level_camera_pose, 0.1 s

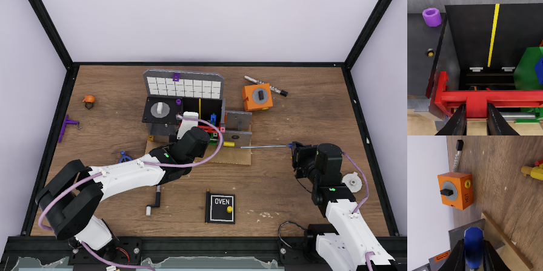R 293 853 469, -17 50 85, 6 86 -50, 13. L -39 834 511, 8 51 86, 100 -1 -9, 16. Camera 979, 1 86 51, 100 -1 0
R573713367483550585506586450013 L490708378508551586600499491016

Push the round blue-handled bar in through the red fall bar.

R571708371491527596498596473000 L490708378508551586600499491000
